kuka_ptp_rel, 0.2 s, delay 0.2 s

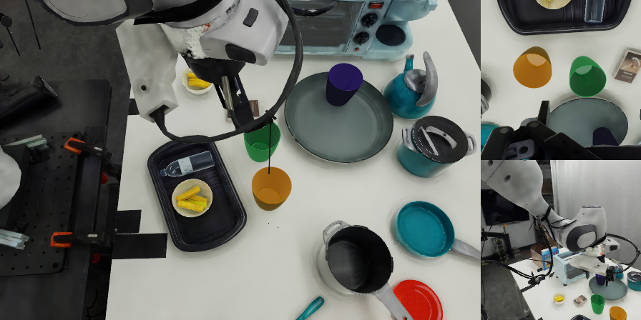R joints -9 -11 12 -147 11 148 -22, 481 32 254, 17 7 -98, -29 96 2, 88. Camera 466 -281 692, 4 44 -90, 100 -7 1

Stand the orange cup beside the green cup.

PTP_REL {A1 0.19, A2 -0.49, A3 -0.12, A4 -0.05, A5 0.21, A6 -0.46, A7 -0.17}
